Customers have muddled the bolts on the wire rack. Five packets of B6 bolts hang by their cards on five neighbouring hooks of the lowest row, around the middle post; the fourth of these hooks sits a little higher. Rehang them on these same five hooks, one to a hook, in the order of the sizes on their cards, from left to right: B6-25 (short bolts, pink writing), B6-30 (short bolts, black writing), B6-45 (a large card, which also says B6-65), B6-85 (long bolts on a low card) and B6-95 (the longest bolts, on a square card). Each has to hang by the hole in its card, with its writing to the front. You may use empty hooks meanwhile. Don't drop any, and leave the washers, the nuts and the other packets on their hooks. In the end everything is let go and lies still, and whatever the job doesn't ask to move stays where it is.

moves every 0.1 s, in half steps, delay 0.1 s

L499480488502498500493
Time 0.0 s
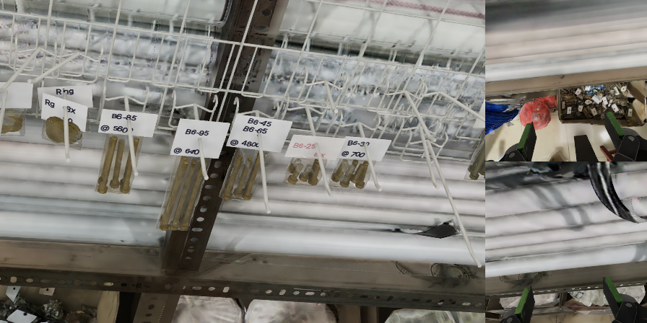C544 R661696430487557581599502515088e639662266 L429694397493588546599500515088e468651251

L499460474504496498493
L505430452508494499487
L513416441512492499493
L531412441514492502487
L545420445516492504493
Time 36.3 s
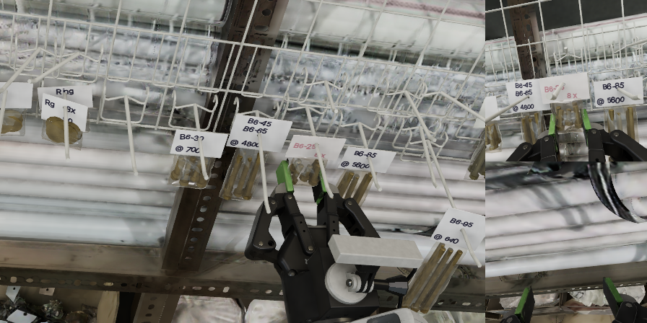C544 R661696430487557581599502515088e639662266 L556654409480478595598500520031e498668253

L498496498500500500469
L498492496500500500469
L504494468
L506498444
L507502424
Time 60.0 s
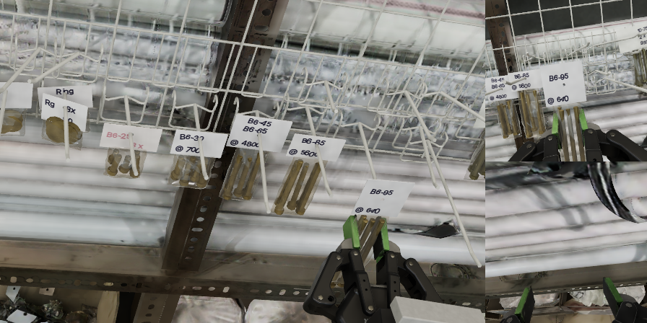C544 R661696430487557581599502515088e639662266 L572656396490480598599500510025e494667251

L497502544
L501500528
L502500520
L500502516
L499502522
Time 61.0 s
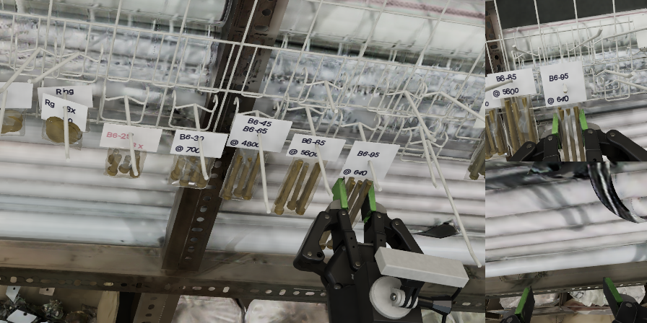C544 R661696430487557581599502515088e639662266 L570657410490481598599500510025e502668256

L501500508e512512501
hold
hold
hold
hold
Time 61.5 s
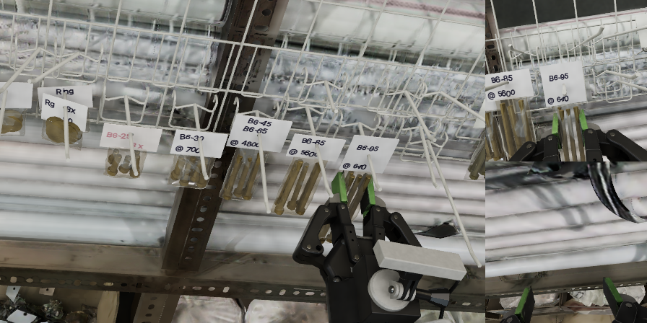C544 R661696430487557581599502515088e639662266 L571657411490480598600500510025e503669257

L500504500500500500514
L500506500502500500513
L500504500502500500513
L502504500500500500506
L503506478
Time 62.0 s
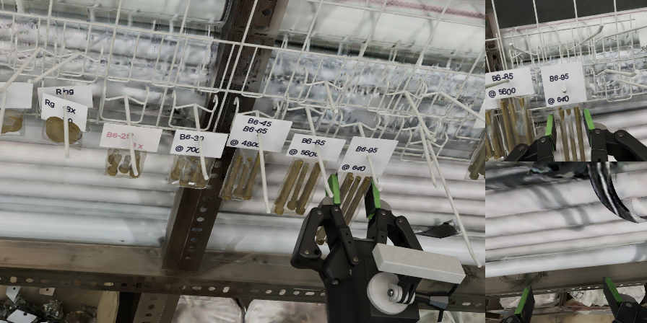C544 R661696430487557581599502515088e639662266 L571657410490479597599501510038e502670255

L503508454
L489512434502498500510
L475514441504498500510
L473512459504498500508
L479508469504500498511
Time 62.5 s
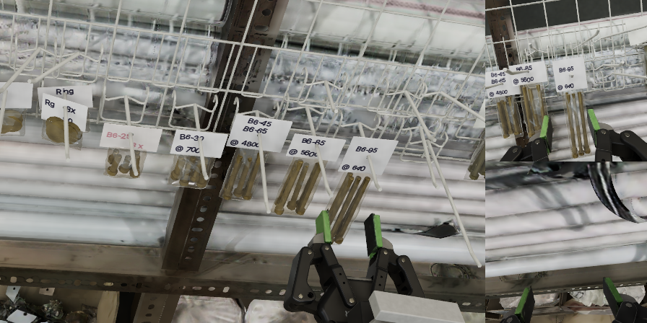C544 R661696430487557581599502515088e639662266 L568659397490477597599501510049e495671249

L485506476502500498511
L484506478502498500509
L486506480
L490506485502500500500e489516487
L491506487e493518489
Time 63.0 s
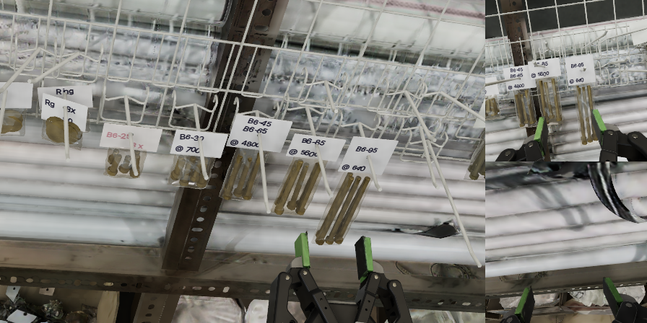C544 R661696430487557581599502515088e639662266 L565660392489476596599500511060e490674245

L491504489
L493504487502498500500
L491504487
L495506491
L498504498
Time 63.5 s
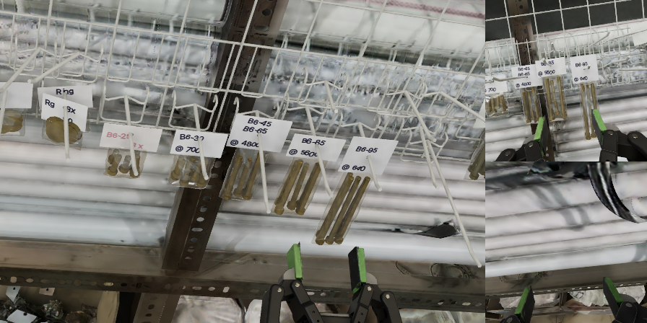C544 R661696430487557581599502515088e639662266 L563661389489474596599500512060e488676243

hold
hold
hold
hold
hold
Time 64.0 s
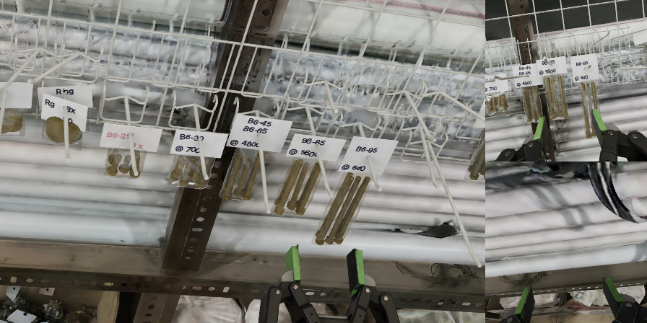C544 R661696430487557581599502515088e639662266 L563661389489474596599500512060e487677243

hold
hold
hold
hold
hold
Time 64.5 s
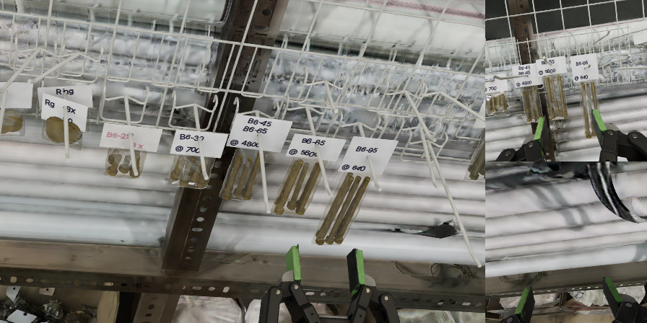C544 R661696430487557581599502515088e639662266 L563661389489474596599500512060e488677243

hold
hold
hold
hold
hold
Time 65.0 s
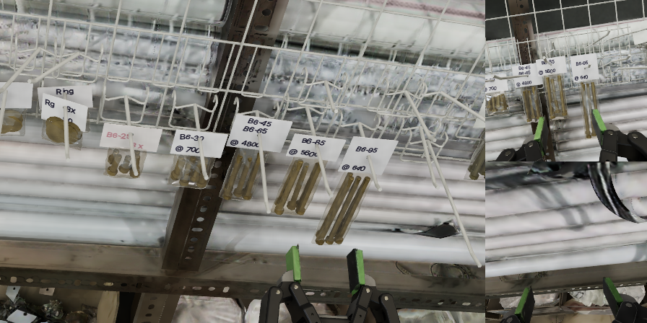C544 R661696430487557581599502515088e639662266 L563661389489474596599500512060e488677243

done
